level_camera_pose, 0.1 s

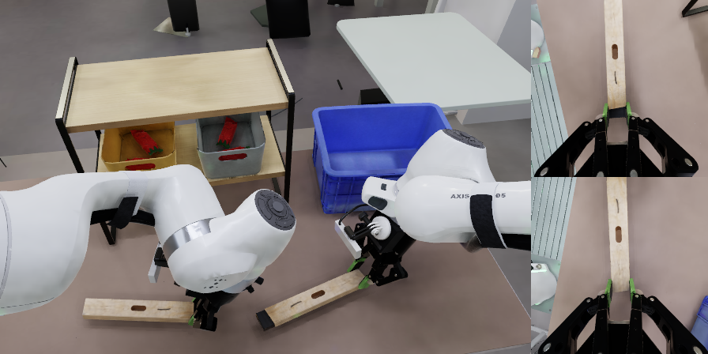R 189 758 439, -39 91 -18, -43 0 91, 35. L -129 759 365, -43 90 1, 3 1 100, 35. Camera 806, 0 73 69, 100 0 0
R547689360461591482457500591035 L468690341457590501503501600035

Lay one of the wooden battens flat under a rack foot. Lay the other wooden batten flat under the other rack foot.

R545685359460591488471500596000 L462690338458591501503501600000
